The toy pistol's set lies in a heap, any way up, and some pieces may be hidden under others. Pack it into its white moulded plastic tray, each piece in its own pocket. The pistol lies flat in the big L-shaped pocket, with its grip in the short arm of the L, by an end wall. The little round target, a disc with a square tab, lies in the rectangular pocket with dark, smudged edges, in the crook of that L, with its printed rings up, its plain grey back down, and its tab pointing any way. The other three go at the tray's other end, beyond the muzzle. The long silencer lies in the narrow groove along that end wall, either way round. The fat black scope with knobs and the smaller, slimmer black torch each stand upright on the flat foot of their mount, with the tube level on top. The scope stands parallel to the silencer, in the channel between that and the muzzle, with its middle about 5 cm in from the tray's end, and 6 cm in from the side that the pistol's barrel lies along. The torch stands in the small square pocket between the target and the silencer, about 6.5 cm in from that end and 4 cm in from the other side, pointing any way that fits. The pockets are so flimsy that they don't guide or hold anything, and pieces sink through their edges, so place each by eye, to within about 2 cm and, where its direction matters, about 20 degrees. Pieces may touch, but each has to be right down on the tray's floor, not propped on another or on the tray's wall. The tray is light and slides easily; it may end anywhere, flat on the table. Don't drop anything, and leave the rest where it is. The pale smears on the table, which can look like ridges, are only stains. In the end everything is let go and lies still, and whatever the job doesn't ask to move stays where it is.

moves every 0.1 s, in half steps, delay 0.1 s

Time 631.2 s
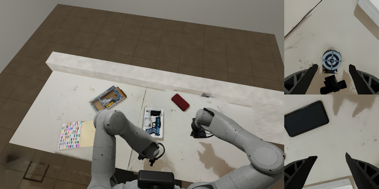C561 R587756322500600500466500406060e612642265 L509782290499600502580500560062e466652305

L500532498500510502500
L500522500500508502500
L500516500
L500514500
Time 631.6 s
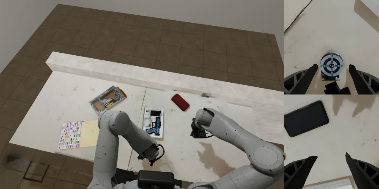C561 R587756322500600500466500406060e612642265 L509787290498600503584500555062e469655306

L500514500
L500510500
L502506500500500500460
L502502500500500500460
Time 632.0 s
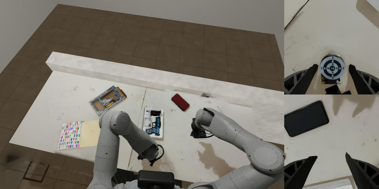C561 R587756322500600500466500406060e612642265 L508789290498600503584500555056e470657306

L502502500500500498460
L502500500500500498460
L500500500500500500460
L500500500500500500460
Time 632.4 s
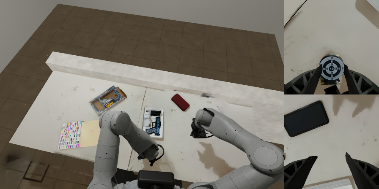C561 R587756322500600500466500406060e612642265 L509789290498600503584500555041e470657306

L500496500
L500490500
L500480500
L502472500
L502468502
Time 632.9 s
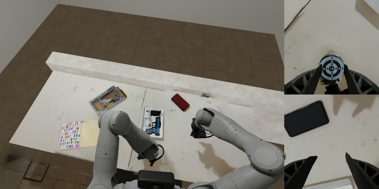C561 R587756322500600500466500406060e612642265 L509787289498600503584500555041e469655306

L500466502
L500472502
L502472502
L502470502
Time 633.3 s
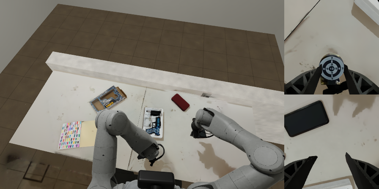C561 R587756322500600500466500406060e612642265 L508781290498600503584500555041e467651304

L502468502
L502468502
L502474502
L502484502
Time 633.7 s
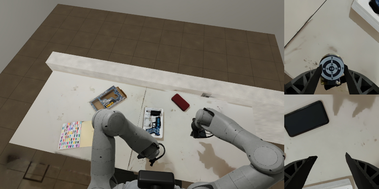C561 R587756322500600500466500406060e612642265 L509776290498600503584500555041e466646303

L500494500
hold
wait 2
L505500506e500502500
L514502523500494500490e498508504
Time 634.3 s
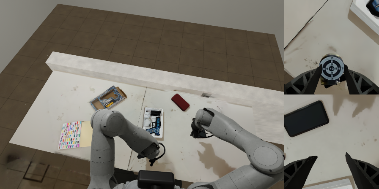C561 R587756322500600500466500406060e612642265 L509775290498600503584500555041e465645302

L529504552504486498490e495518509
L537506575504478496490e489528513
L539506593504472496490e485536515
L538506607504468496490e485544515
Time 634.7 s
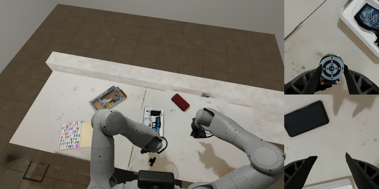C561 R587756322500600500466500406060e612642265 L514775301499600504577498564041e464649304

L531506614502464496490e485548515
L517508617500460496490e483550516
L503510616498460496490e483552514
L490510609498460496490e483552512
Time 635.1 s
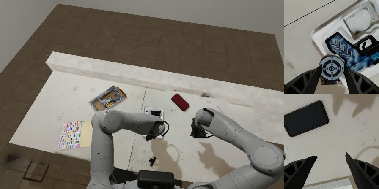C561 R587756322500600500466500406060e612642265 L518776324500600504559497581041e461658307

L479510598496460498490e483550510
L470512583496462498490e487544507
L470512567496468498490e488538505
L472510545496476500490e492530503
